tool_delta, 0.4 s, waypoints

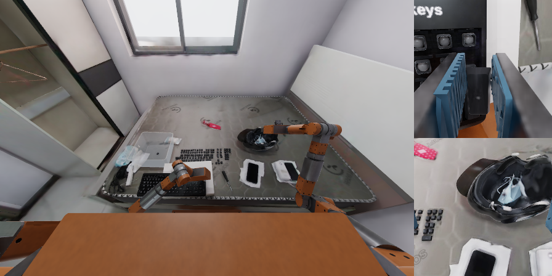R 393 490 527, 0 69 72, 100 2 -1, 88. L -30 706 307, 33 93 18, 94 -33 -5, 16. Base. Camera 877, 0 73 69, 100 0 0

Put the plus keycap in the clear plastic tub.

R500500500500500500500 L501508480500500500484 B500500500
